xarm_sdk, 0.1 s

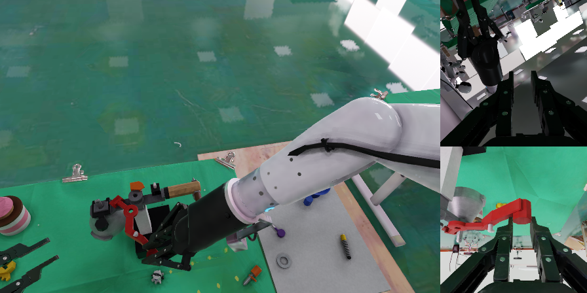R 417 6 238, 6 64 -76, -99 10 1, 22. L 391 131 373, 50 -86 -9, 79 41 45, 22. Camera 220 -48 763, 63 -19 -75, -20 -98 7
right.set_servo_cartesian([416.6, 6.0, 238.5, 179.5, 40.2, -96.3])
right.set_gripper_position(190)
left.set_servo_cartesian([391.5, 130.6, 373.4, 101.8, 62.5, 40.6])
left.set_gripper_position(190)

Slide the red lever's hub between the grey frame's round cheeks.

right.set_servo_cartesian([416.9, 4.3, 232.0, 179.9, 39.3, -95.5])
right.set_gripper_position(75)
left.set_servo_cartesian([391.5, 130.5, 373.7, 102.0, 62.6, 40.8])
left.set_gripper_position(196)
